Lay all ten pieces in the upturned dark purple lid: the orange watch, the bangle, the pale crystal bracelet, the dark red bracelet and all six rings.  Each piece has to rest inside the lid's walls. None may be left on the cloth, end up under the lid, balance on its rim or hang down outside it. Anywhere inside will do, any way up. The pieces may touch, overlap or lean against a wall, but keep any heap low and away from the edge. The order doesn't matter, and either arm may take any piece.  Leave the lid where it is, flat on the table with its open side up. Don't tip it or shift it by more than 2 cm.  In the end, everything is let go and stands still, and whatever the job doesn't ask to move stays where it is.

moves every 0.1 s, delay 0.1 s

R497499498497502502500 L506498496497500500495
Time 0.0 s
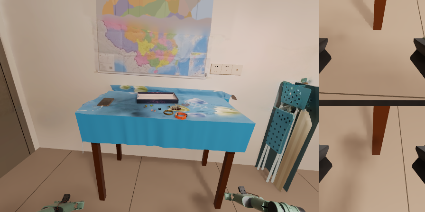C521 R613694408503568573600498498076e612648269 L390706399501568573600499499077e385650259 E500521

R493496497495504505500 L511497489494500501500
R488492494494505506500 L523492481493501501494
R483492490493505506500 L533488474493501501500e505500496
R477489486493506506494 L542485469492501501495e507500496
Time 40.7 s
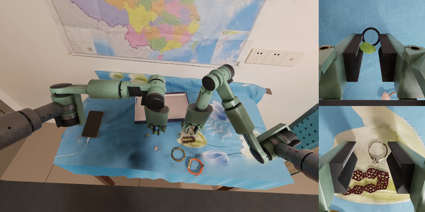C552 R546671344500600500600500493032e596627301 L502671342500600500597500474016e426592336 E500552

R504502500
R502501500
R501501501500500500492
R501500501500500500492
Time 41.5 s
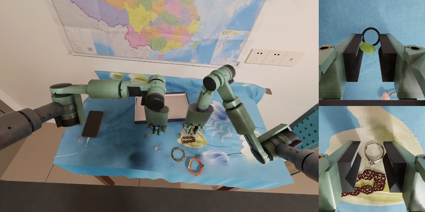C552 R546671344500600501600500494023e596627301 L502671342500600500597500474016e426592336 E500552

R501500500500500499485
R501500500500500500485
R501500500500500500491
R501500499500500500494
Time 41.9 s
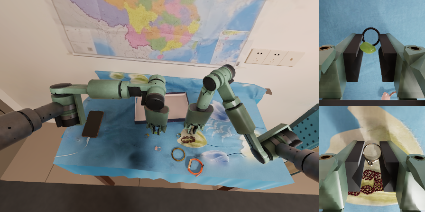C552 R546671344500600501600500494015e596627301 L502671342500600500597500474016e426592336 E500552

R501500500500500500494
R500500500500500500494
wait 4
R500493500 L500494500
R500486501 L500489500
R495476509 L498479507500501500490
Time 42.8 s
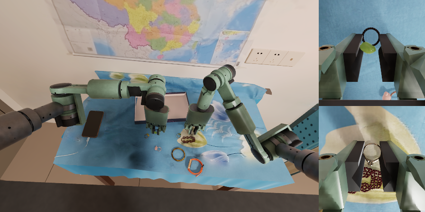C552 R547670343501600500600499494015e596626302 L502670342500600500597500475016e426591336 E500552

R490468518500499500490 L497471514500502500490
R481475535500498500490 L494476532501507500490
R473484549500497500490 L491484546501510499490
R473497550500497500490 L490497546501509499490
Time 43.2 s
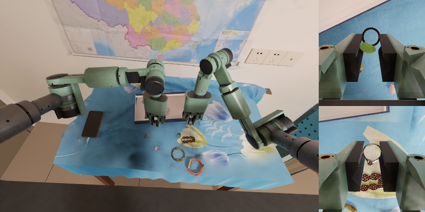C552 R543660355502600499600498495015e591618312 L500660352500600500594500466016e425585340 E500552

R475506547501497501490 L491509541501510499490
R482516533 L495518526501507499490
R489523520 L497524512500503500490
R494518508 L499519503
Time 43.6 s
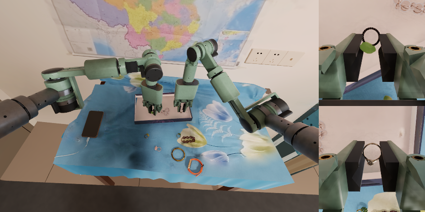C552 R535664373501600500600499499015e584608320 L497664368501600502590500455016e423582342 E500552

R498512501e494504494 L500511500
R499506500500499500514e495503495 L501505500500500500514
R499502499499500500514 L500502500500500500512
R499500500500500500512 L500501500500500500510
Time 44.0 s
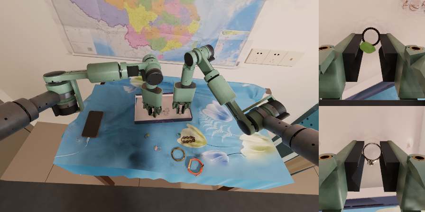C552 R535670374502600500600498499024e582609319 L497669368501600501589499455025e424584341 E500552

hold
hold
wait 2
R500492500 L500495500
R500484499 L500491500
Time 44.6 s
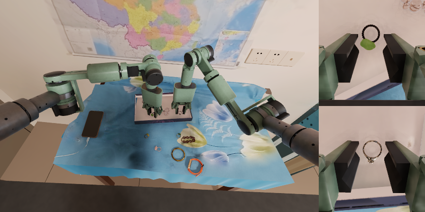C552 R534669373502600500600498499027e582609319 L497669368501600501589500455027e423584341 E500552

R500476485 L499484496
R501469472 L499476493500501500500
R502481454500499501500 L496477480500504500500
R503494439 L494481467500505500500
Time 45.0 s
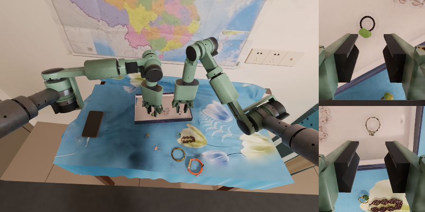C552 R534658365501600501600499499027e582610317 L497661364501600501588500453027e422582342 E500552

R504500433499498500500 L492490461500505500500
R503501434 L491497457500506501500
R502502436500498500500 L492500460499507501500
R502501438 L493501466499506500500e495516493
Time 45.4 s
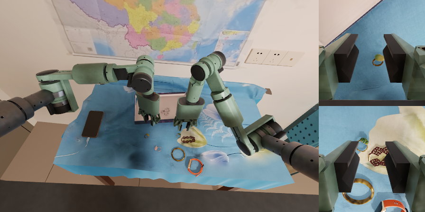C552 R534657337501600500600499501027e582622304 L494657347501600501584500445027e417585342 E500552

R502502449500499500500 L494504474500506500505e496516493
R502505459500498501500 L496507479500506500505
R501508477500498501496e509508490 L498508490500505501505
R501511490e512504500 L499508497500504501500
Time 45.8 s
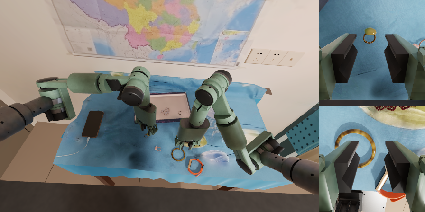C552 R533659317500600500600500504027e582629293 L491659337501600500579500438030e415590340 E500552

R501507497 L500504500
hold
hold
hold
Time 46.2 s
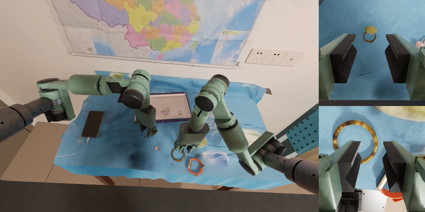C552 R533661315499600501600501505023e585630292 L490661337500600501577500436031e415590340 E500552

R503506500 L499506501
R505512499500500499500 L499512502499500500500
R503516498 L499516501
R501517499 L500518500
R501514500e511501502 L500515499
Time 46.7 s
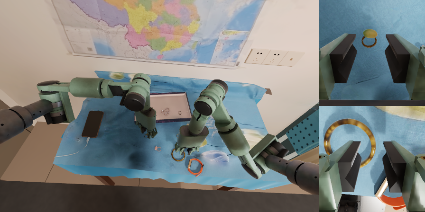C552 R534667315500600501600500505023e588631290 L491667337500600500577500436031e415593338 E500552

R501511500e510500505 L500511500
R501508500 L500507500
R500505500 L500504500
R500502500499500499478 L500502500499500500476
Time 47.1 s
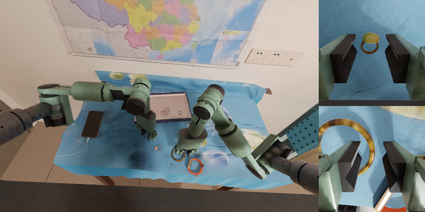C552 R534671315500600501600500505023e591632290 L490670337500600500577500436031e414594337 E500552

R500500500499500499478 L500500500500500500476
R501500500500500500489 L500500500500500500485
L500500500500500500492
L500500500500500500492
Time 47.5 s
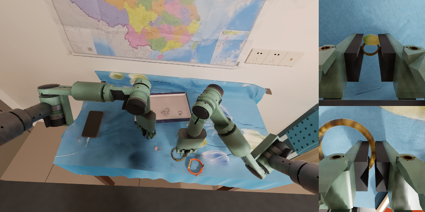C552 R534671315500600500600500505005e590632290 L491671338500600500577500436015e414595337 E500552

L500500500500500500492
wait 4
R500492501 L500496500
R500484501 L500493500
R497473510 L500488501
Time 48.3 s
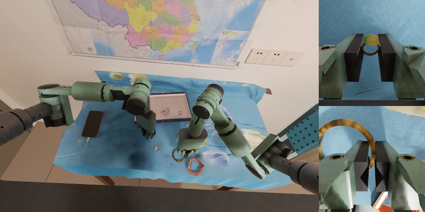C552 R535670314502600499600499505005e590631291 L490671337500600500577500436015e414594338 E500552

R493464522502501501496 L499483503
R488472541504503502496 L498479511500498500490
R485483556504504503496e498476536 L497477517
R484490562505504504496e502477533 L495481527500497500490
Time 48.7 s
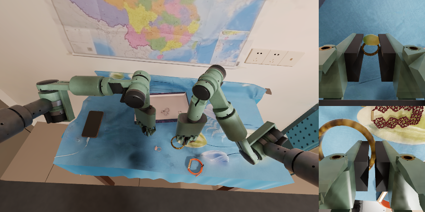C552 R531658331499600503600501502005e585623303 L490662341500600499578499437015e414590340 E500552

R485496563505504504496 L493487536500495500490
R485498563505505504496 L493494539500494500490
R484498563506506504496 L493499539501494499490e498497502
R484499563505505504496 L494505535501494500490e500501500
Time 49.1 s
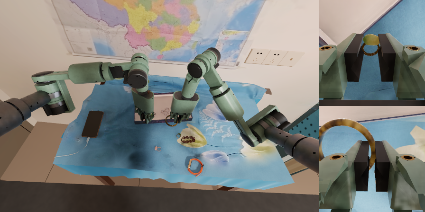C552 R526657355495599510600506496005e586616313 L488659355500600499582500442015e413585343 E500552

R485499562505505504496 L495508531500495500490
R485503559505505504496 L496513523500496500490
R485509556504504504496e485484508 L497517516500496500490
R490518540503503503496e487493501 L499516508
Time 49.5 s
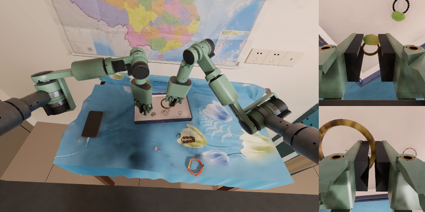C552 R522659382490598518599512489005e583608320 L485663368500600500586500449015e413586343 E500552

R492525523502502502496 L500514503
R496520511 L500510501
R498514503 L500505500
R498507500500500500515 L500502500500500500514
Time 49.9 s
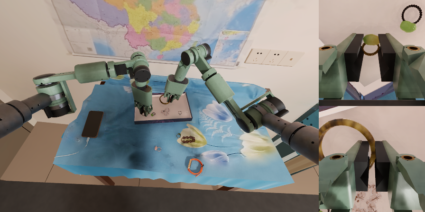C552 R520666392489597521598514487005e581607320 L485668369500600500587500450015e414587342 E500552

R499502500500500500515 L500501500500500500513
R499500500500500500513 L500501500500500500510
hold
hold
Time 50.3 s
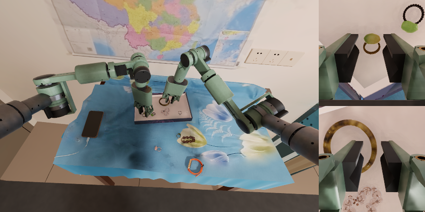C552 R520668392489597521598514487018e580607320 L485669369500600500587500450026e414588341 E500552

hold
R500493500 L500496500
R500486500 L500492500
R502477489499501500500 L501486499
R505471480498502499500 L502481497
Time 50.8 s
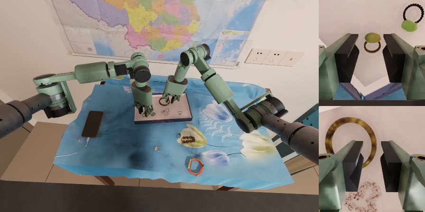C552 R520663389489597520598514487018e581608319 L485666369500600500587500450026e414587342 E500552

R510482462498502499500 L505479488
R514495447497502499500 L509478479500499500500
R516502441496502498500 L513486470500498500500
R516501442497503498500e504526472 L516494463500498500500
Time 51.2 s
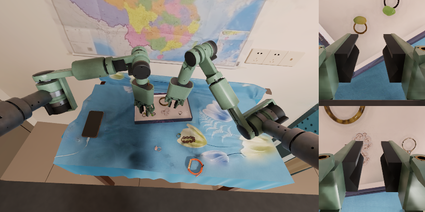C552 R523657372491598517598512483018e582613315 L488659362500600500588500452026e415585342 E500552

R516501442496503498500e503524472 L518497461500498500507
R515501441496503499500 L517499461500498500507e515515489
R515502441496503498505 L517500461500498500507e516516488
R516502441496503498505 L517501460
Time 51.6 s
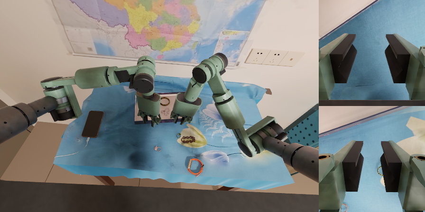C552 R530658344495599511597508477019e584624302 L496657343500600500590500456032e421590338 E500552

R515501441496503498505 L516500462500499500505
R515501442496503498500 L515500465500498500500
R514501445496502498500 L513501470500498500505
R513500448497502498500e504510481 L511502475500498500500
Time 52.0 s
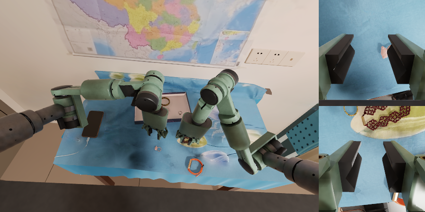C552 R535658322497600507596504473022e584630292 L501658330500600500591500458036e427593335 E500552

R511502457497503499500e506508486 L508504481500498500500
R509505467497502499500 L506507485500498500500e504497500
R505508481497502498500 L503507492500498500505e500494504
R502510492498502498500 L501506499500499500505
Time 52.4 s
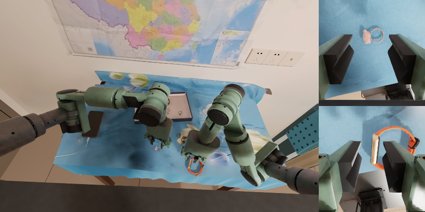C552 R539659305500600502595501469022e585633285 L504660321500600500592500461038e431595332 E500552

R501506497e506500503 L500503501
Re505499506
hold
hold
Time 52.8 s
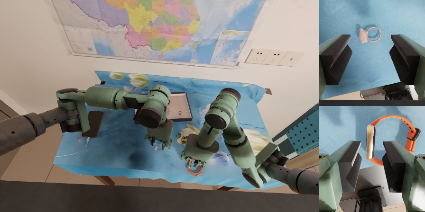C552 R539662302500600500595500468022e586634284 L504661321500600500592500461041e431595333 E500552

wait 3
R499505502499502500500 L500506500500499500500
R499510503499503500500 L499513501
R500513502 L499517500
R500516501e514503500 L499518500
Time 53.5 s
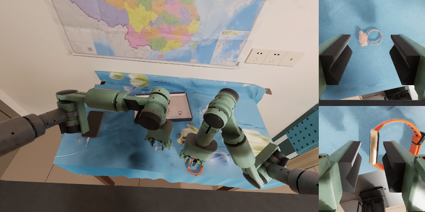C552 R538665304500600500594500466022e588635283 L504665321500600500593500462041e430596332 E500552

R500513500e514501503 L500515500e497499501
R501510500 L500511500e498496503
R501506500 L500507500
R501504500 L500504499
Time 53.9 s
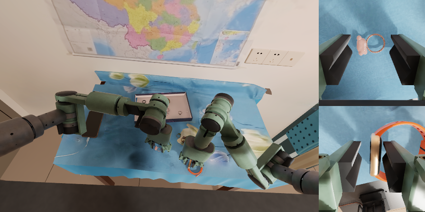C552 R538669304500600500594500466022e592635283 L504670321500600500593500462041e429597332 E500552

R500502500500501500478 L500502500500499500466
R500500499500501500478e503499504 L500500500500500500466
R500500500500500500488e503499505 L500500500500500500477
R500500500500499500494 L500500499500500500483
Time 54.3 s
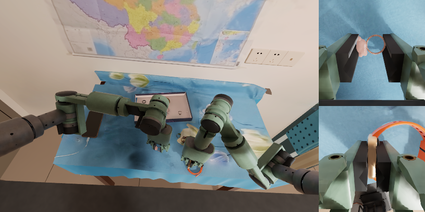C552 R539670304500600500594500465006e593635283 L504671321500600500593500463025e429597332 E500552

R500500500500500500495 L500500500500500500483
R500500500500500500495 L500500500500500500483
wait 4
R500492501 L500495500
R500485501 L500491500
R498475509500498500495 L499483504
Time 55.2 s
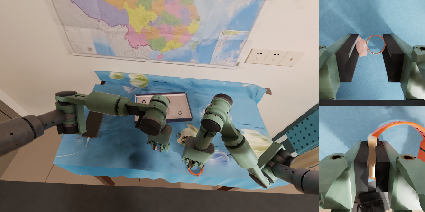C552 R539669304501600499594499465005e592634285 L504670321500600500593500463025e429596332 E500552

R496467518500496501495 L498476508
R493473537502490501495e496477544 L494476521
R490481552503485501495e506472550 L490478533501500500490e488478517
R491489560504482501495 L487485541502499499490e483480516
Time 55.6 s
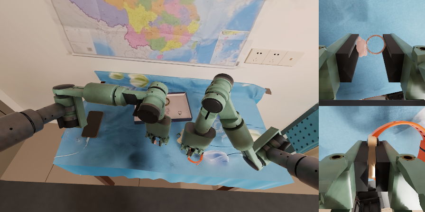C552 R536657318499600501598501479005e590626300 L502660329500600500593500462025e426590336 E500552

R490496561504480501495 L486492546
R491499560504479501495 L486497547502500499490
R490499560504478501495 L486499546
R490499561504478500495 L485499546
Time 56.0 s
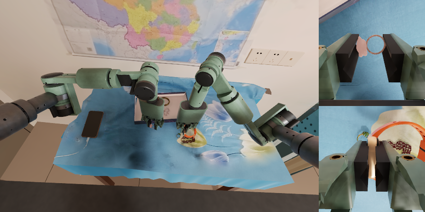C552 R533656341497600506600503510005e594616314 L497658347501600502592500462025e420585341 E500552

R490498561505479500496e499478520 L486498547502499499490
R490498560505480500496e494480516 L487501545e491498502
R490500559504480500496 L486504544e494500501
R490505556504481500496 L488510536501499499490
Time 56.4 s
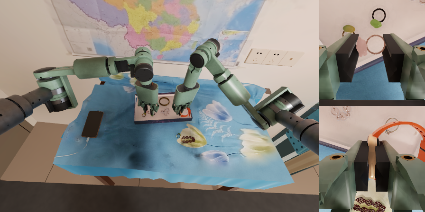C552 R529657371494599511588500547005e594606325 L491659369503600504592499462025e416582344 E500552

R491510552504483499496 L491515530
R493516536503488499496e486496500 L495517519
R496522522502494500496e487507492 L497518509
R497520508 L498514503
